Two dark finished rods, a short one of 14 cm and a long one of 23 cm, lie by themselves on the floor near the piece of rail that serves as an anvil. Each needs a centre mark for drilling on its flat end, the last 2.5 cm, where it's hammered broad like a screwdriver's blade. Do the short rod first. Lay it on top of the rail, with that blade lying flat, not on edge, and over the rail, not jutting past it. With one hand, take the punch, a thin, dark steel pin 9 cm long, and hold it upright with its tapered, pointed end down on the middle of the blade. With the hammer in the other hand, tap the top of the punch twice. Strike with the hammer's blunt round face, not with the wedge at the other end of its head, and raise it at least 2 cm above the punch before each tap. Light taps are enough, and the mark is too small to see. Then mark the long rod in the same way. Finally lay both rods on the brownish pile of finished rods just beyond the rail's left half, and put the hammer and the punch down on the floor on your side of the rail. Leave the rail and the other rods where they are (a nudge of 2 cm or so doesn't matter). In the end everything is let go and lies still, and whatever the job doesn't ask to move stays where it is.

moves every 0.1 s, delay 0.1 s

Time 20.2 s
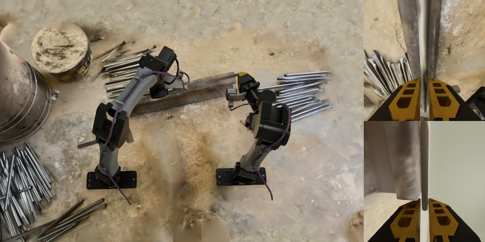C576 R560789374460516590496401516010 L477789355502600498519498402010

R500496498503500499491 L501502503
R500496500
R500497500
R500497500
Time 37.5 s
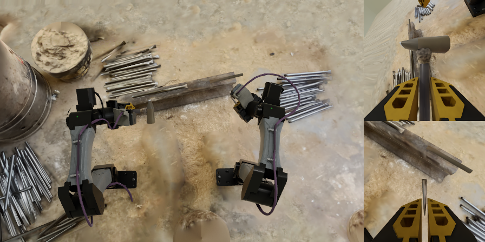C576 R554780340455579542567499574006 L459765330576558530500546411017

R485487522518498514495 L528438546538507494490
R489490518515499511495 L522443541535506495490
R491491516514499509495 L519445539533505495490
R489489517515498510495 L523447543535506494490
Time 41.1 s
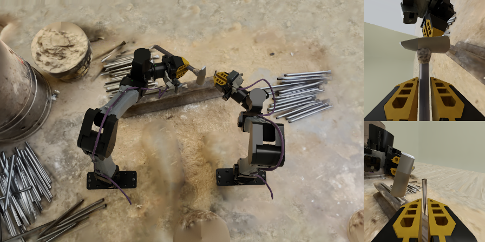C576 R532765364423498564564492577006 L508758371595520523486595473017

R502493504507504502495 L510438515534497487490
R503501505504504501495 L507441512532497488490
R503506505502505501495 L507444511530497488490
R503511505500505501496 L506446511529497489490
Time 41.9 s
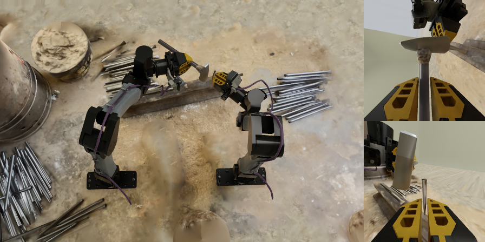C576 R531769365423498563563496577006 L511753372596514524489598483017

R504507503501504500496 L498461508522496491490
R504507503501504500495 L498465506519497492490
R504506503501504500495 L499469505517498493490
R504506503501504500495 L499472503515499494490
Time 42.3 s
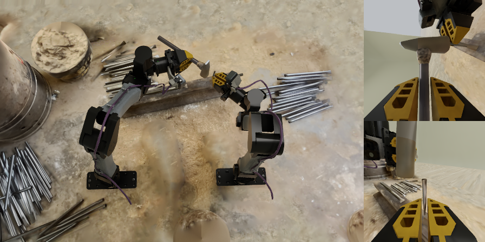C576 R531772365423500564564498577006 L511749374596510527492599490017

R504503503502504500496 L499475502514499494490
R504502503503504500495 L499478501512499495490
R504500502503504500495 L499481501510499496490
R504499502504504500495 L499485501508499497490
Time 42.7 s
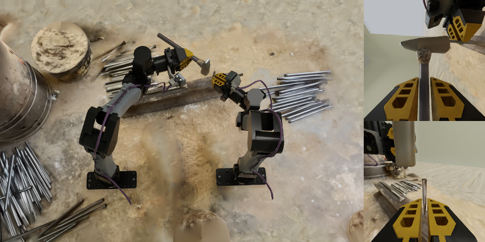C576 R531773365423501564564500577006 L511746374596506528495600497017

R504497502504504500495 L499489501506499497490
R504497502504504499495 L499492500504499498490
R504498502504504499496 L499495500
R503499501503503499495
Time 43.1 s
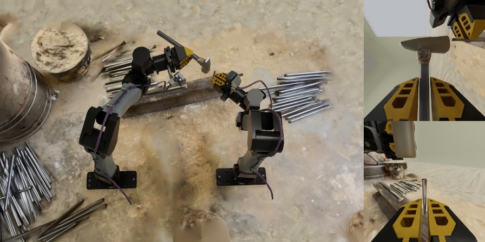C576 R532773366424500565565498576006 L511743374596502528497600503017

R502499500502502499495
hold
hold
hold
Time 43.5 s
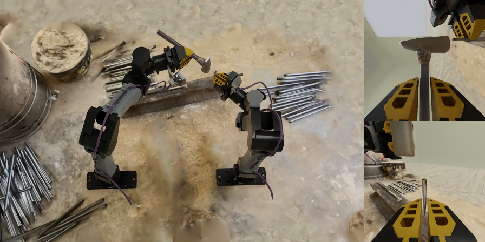C576 R533773366425500566566498575006 L511743374596502528498600503017

hold
hold
hold
hold
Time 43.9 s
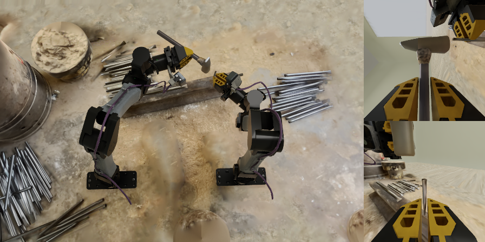C576 R533773366425500566566497575006 L511743374596502528498600503017

hold
R500501500
R500503499
R500506500498500501495
R500508500
R500510501497500501495
R500511501497500501495
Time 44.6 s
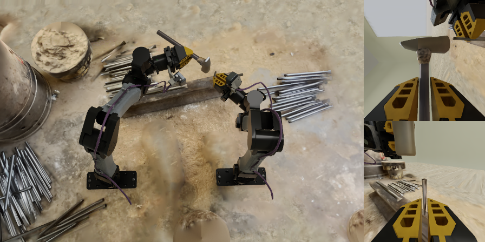C576 R533774366425500566566497575006 L511743375596502528498600503017

R500509501497500501496
R500506501
R500505501
R500505501
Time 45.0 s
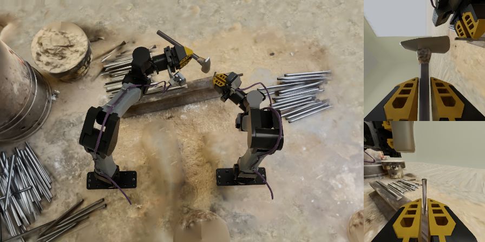C576 R533774366425500566566497575006 L511743375596502528497600502017

R500505501
R500505501
R500503501
hold
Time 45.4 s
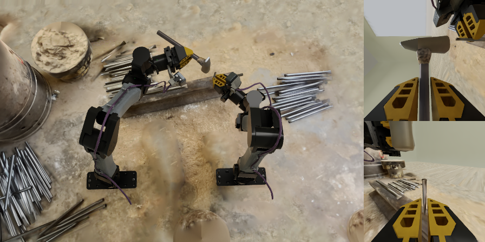C576 R533776366425501566566499575006 L511743375596502528497600502017

hold
hold
R500502501499500500496 L510500502
R501505502 L519500504
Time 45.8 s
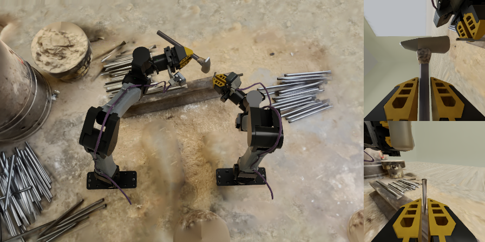C576 R533776366425501566566499575006 L511743375596502529497600502017

R501509502497500500496 L529499506
R501510503497500500495 L536498509
R500506502 L531498511
R500506502 L521504513
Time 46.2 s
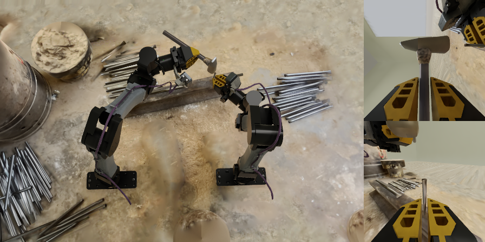C576 R533778366425501566566500575006 L519740374596501527498600503017

R500506502497500500496 L511512513
R501506502497500500496 L507515513
R501506502497500500496 L507523513
R501505502497500500496 L506530511
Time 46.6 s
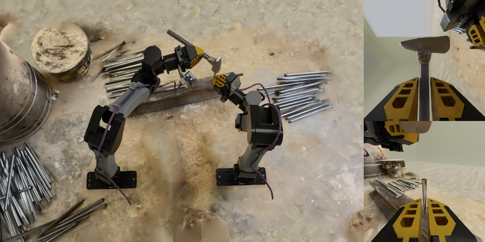C576 R533778366425501566566500575006 L520742375596502528497600501017

R500504502 L506539510
R500503501 L505545508
R500502501 L505548506
R500501501498500500495 L505549505
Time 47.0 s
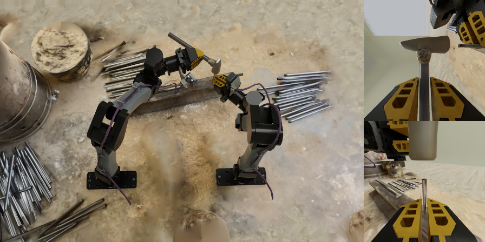C576 R533778366425501566566500575006 L521752376596504529496600499017

L504519504503501498490
L503492502504501499490
L503478502
L503474502
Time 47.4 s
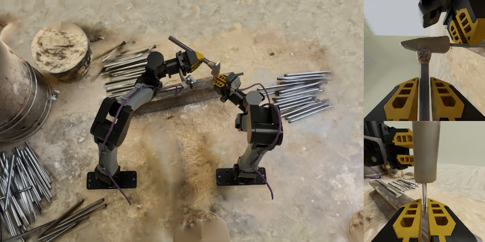C576 R533778366425501566566500575006 L521755377596503529497600500017

L503461501
L502447500505501499490
L502451500507501498490
L502460499509501497490
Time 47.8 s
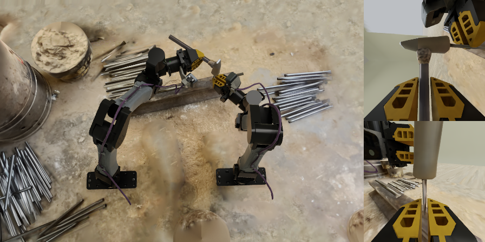C576 R533778367425502566566500575006 L521751378595507529494600494017

L502483499508501497490
L502504499507502498490
L503517500506502498490
L503529500506502498490
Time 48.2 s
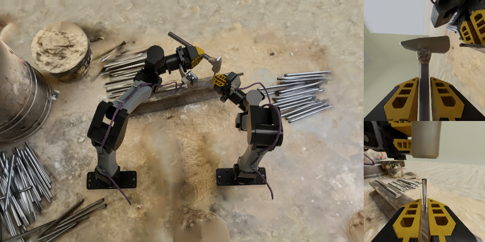C576 R533778367425502566566501575006 L521749377595505530496600497017

L503539501505502498490
L504547502504502499490
L504524502503502499490
L504495501504502499490
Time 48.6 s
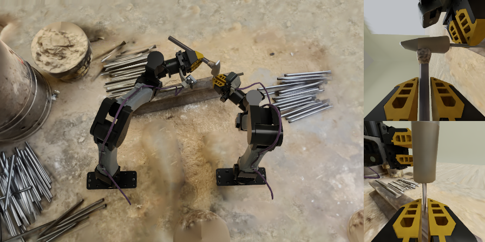C576 R533778367425503566566502575006 L521755377595503530497600500017

L503483501503502500490
L499472499503502500490
L495463498503502500490
L495461497504502500490
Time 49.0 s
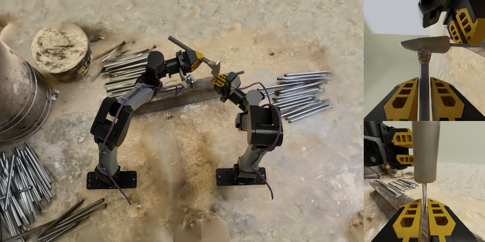C576 R533778367425503566566502575006 L521755377595506530496600496017

R500496499502500499496 L491459496506502498490
R500494499 L486461496508502498490
R500492499503500499496 L483465497508502498490
R500492499503500500496 L483470496508503498490
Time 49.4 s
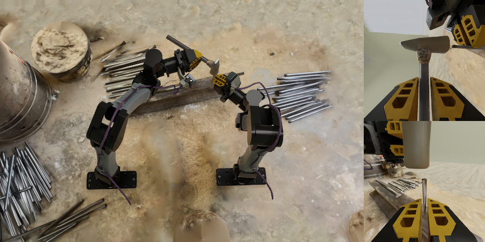C576 R533778366425503566566502575006 L518749376595506530496600496017

R500491499504500500495 L487476495507503498490
R500489498505500500496 L490483493506504499490
R500487498506500500496 L491488492505504499490
R500484498507500499495 L490491491504504500490
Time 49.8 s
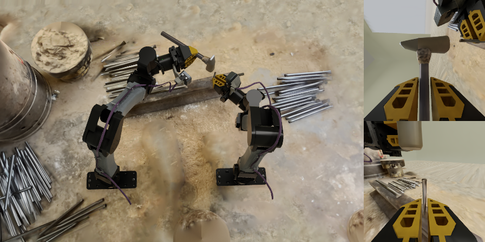C576 R533778366425503566566502575006 L515745376595504531497600498017

R500482497507500499496 L488491492504503500490
R500482497507500499496 L489490493505503500490
R500485498507500500495 L492489494505503499490
R500490498506500500496 L495490494505503499490
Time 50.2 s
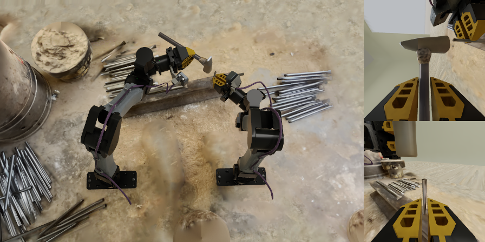C576 R533775366425502566566500575006 L512745376595504531496600497017

R500491498505500500495 L497491494505504499490
R500491498506500500495 L498491494505504499490
R499491498506500500496 L498489494505503499490
R500491498505500500496 L497489495505503499490
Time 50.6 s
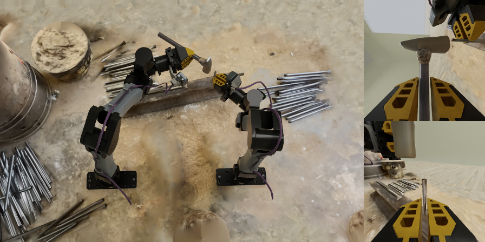C576 R533775366425502566566500575006 L512746375595504530496600497017

R500491499505500500495 L497490496505502499490
R500493499504500500496 L498491497505502499490
R500495499 L499494498504501499490
R500497500 L500497499
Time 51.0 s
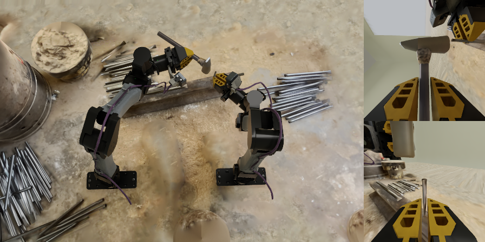C576 R533773366425499566566497575006 L511743374596503528497600500017

hold
hold
hold
hold
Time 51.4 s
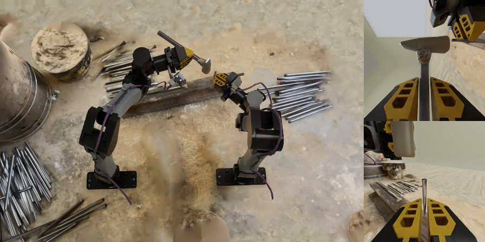C576 R533773366425498566566496575006 L511743374596502527498600502017

R500498500 L500497501
R500495499501500500496 L500492501
R498485498504499500495 L497484500
R496476496507499499496 L493475499499498501490
R484472493508495500495 L480478496499496501490
R472474492508491500496 L468482493499494501490
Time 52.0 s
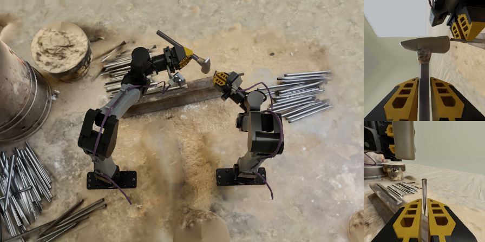C576 R532766365425494566566490575006 L509738373596501528498600503017

R462485492504487500495 L460496491498493501490
R459489494502486500495 L458514490495493501490
R459490496502486500496 L461527491494493502490
R469493498500489500495 L475526495494496501490
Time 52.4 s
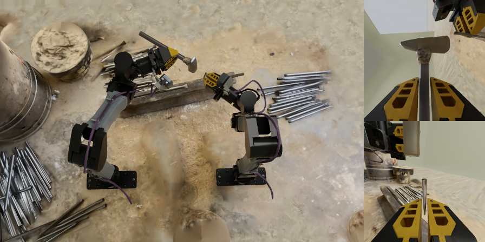C576 R519763361416491554555487582006 L494735368593500537498600505017

R468498498498488499496 L475521495496496501490
R465502499497487499495 L472514493499496500490
R465504499496487499496 L472510491500496500490
R470508500495489498496 L477507493
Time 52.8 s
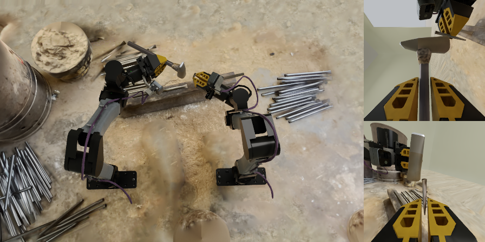C576 R509759360411489544546484587006 L484742366590503543497600501017

R477510500494491498496 L484506495500498500490
R484512502494493498496 L493507497
R490515503493495498496 L498509499
R494520505492496497496 L501508501
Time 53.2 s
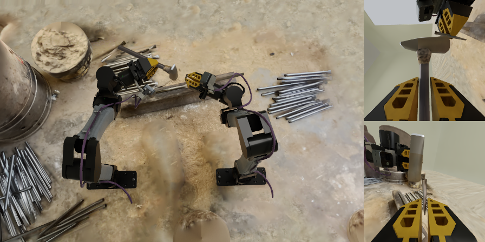C576 R505760359409490540541485590006 L480741364589501545497600503017

R494523505491497497496 L501509503
R494525505490497497495 L501509503497501500490
R494525505491497497495 L501509503497501500490
R495523504491497498496 L501509503497501500490
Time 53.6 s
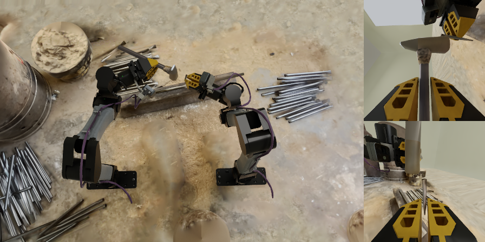C576 R504765360409493540541489591006 L480741364590501544497600504017

R495518504493497498496 L501509503496500500490
R495516503494497498495 L500510504496500500490
R495516503494497498495 L500510504496500500490
R495518503493497498496 L500509504496500500490
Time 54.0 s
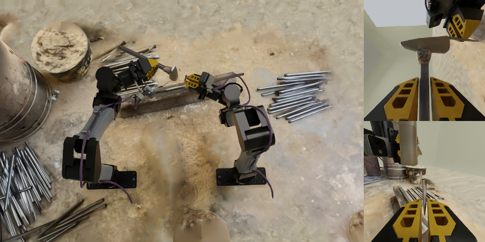C576 R504768360409495540541492591006 L480741364590501544497600504017

R495518503493497498496 L500508504497500500490
R495516503494497498495 L500506502
R495513502495497498496 L500502501
R495512502495497498496
